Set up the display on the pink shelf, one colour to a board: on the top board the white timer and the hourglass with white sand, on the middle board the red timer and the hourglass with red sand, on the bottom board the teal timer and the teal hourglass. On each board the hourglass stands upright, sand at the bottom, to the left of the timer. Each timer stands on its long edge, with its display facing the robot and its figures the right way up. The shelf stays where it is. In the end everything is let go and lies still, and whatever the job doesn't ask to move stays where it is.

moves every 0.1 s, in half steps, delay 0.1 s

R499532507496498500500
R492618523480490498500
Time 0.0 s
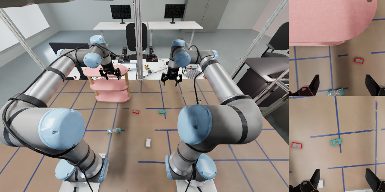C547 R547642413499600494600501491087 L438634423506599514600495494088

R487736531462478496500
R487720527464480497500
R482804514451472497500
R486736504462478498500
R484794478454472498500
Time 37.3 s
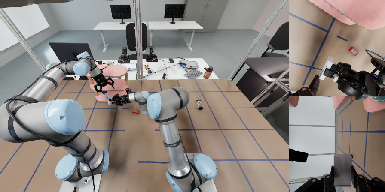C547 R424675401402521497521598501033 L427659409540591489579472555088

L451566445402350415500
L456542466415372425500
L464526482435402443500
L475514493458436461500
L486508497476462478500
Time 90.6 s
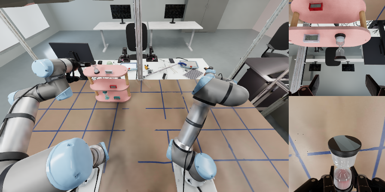C547 R640710427496592462600500490035 L394599425504547588400500504088

R503488501
R503494501
hold
hold
R500506500
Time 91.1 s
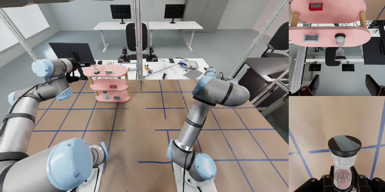C547 R640707427496593463600500491035 L394599425504547588400500504088

R500506500
R500506500
R499506498
R499504498
R499504498
hold
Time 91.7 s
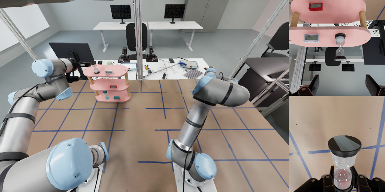C547 R640708427497593463600500491035 L394599425504547588400500504088

hold
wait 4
R493498503501500497490
R475498513502498490490
R446498527505494481490
R407494543509490468490
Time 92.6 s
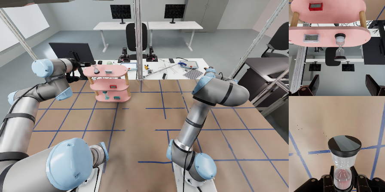C547 R639708427498593463600498491035 L394599425504547588400500504088

R366488558512486456490
R325482568520484444490
R283472573530482436490
R248460570543480430490
R295464553536484446490
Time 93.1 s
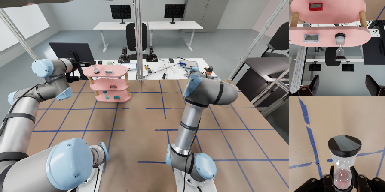C547 R619707436522593470597476497035 L394599425504547588400500504088

R271454543547484446490
R247442527558484448490
R295450518550488460490
R260436502564486461490
R237422481576486464490
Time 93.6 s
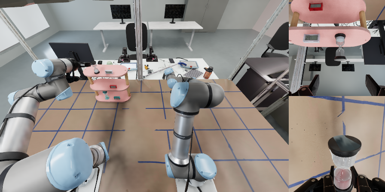C547 R581699443552586498585448494035 L394599425504547588400500504088

R285434479563488474490
R261420456573486478490
R248408431580486484490
R299424438565488490490
R287412415572486496490
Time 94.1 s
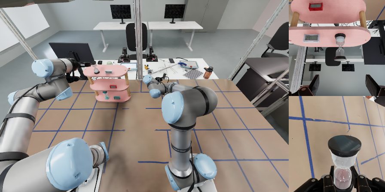C547 R545688437562572532579442479035 L394599425504547588400500504088

R290408395577486503490
R335426410561488505490
R335420395563488511490
R347422388562488513490
R358422383559488517490
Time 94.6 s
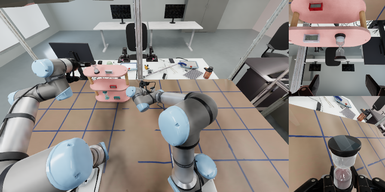C547 R520677425558559556581451467035 L394599425504547588400500504088

R379430390553488517490
R409444410541490515490
R442462439526494511490
R467478462516496506490
R483488479509498505490
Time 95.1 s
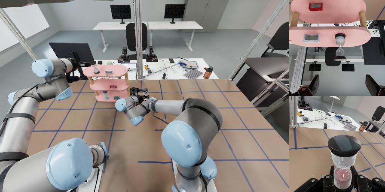C547 R503668411551547572586466461035 L394599425504547588400500504088

R491492489
R496496495
R498496496
hold
hold
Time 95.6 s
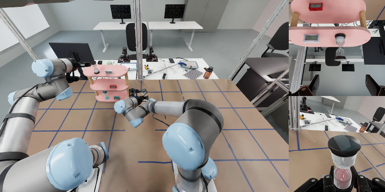C547 R501667409550546573586469461035 L394599425504547588400500504088

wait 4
R492500506
R471498519501498502490
R437494537502494504490
R396490556505490507490
R354488576506486508490
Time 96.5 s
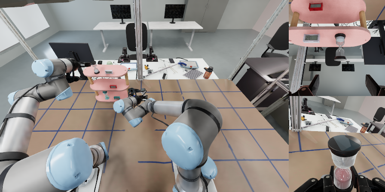C547 R499666411549546574587470461035 L394599425504547588400500504088

R314486590507482512490
R279486598509478516490
R252490601511476517490
R302494576508480514490
R290498572511478515490
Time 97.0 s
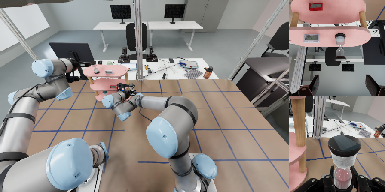C547 R471664424539546580592477469035 L394599425504547588400500504088

R278502564511476517490
R255508561512474519490
R302508545509480516490
R297512537511478515490
R298516525511478515490
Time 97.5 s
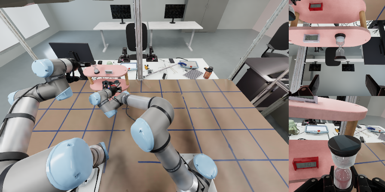C547 R435664434524544587597487480035 L394599425504547588400500504088

R291520518511476515490
R293524508511476517490
R309526499511476515490
R334526491510478513490
R367524488509482511490
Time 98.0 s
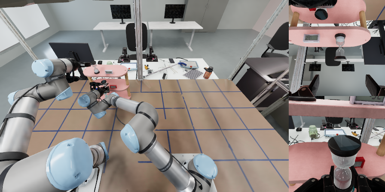C547 R406667436510540591600496491035 L394599425504547588400500504088

R404518488506486508490
R438514491504492505490
R463510494502496504490
R480506498
R488506498
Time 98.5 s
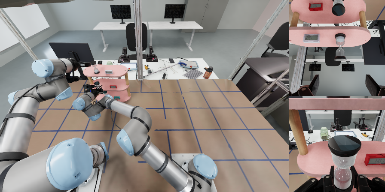C547 R395669435504537593600500496035 L394599425504547588400500504088

R496504500
R497504499
R497504499
hold
hold
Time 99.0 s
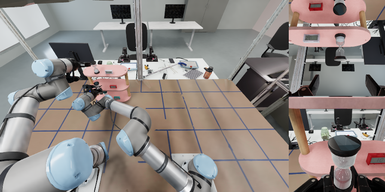C547 R394669435503538593600500496035 L394599425504547588400500504088

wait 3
R501498513
R502498525
R502498536
R504500542
R506500545
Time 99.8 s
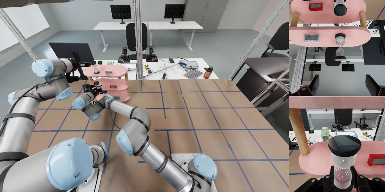C547 R393669437503538593600500496035 L394599425504547588400500504088

R505500548
R505500550
R504500546
R505500548
R505502548
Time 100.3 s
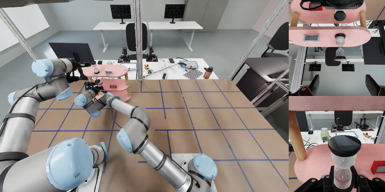C547 R394669444503538593600500496035 L394599425504547588400500504088

R505502550
R504502546
R505504543
R504504542
R504508535
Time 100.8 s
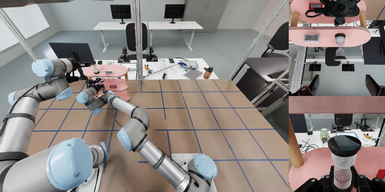C547 R394670451503538593600500496035 L394599425504547588400500504088

R503512529
R504512520
R503512512
R503510507500500500540
R502508506500500500540
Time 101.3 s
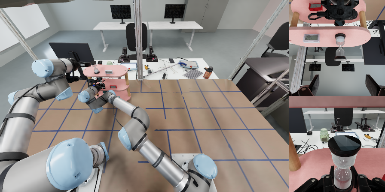C547 R394671454503538593600500496035 L394599425504547588400500504088

R502504504500500500540
R502502504500500500540
R502492490500500500540
R502482478500500500531
R501462450500500500517
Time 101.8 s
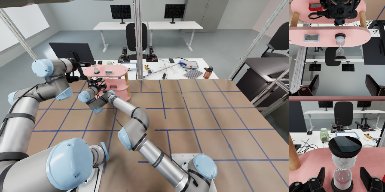C547 R394672454503538592600500497075 L394599425504547588400500504088

R498440423502500499513
R497426404502500499507
R498420390
R499434414
R501454439
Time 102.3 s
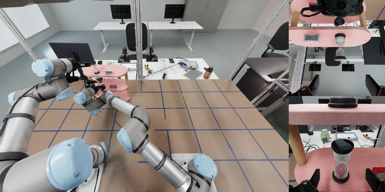C547 R394663441503538593600499497087 L394599425504547588400500504088

R501470465
R501484482
R501490491
R502492495
R501494497
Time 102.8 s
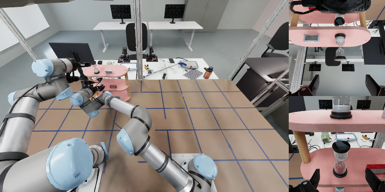C547 R394660437503537593600500497087 L394599425504547588400500504088

R502496499
hold
hold
hold
hold
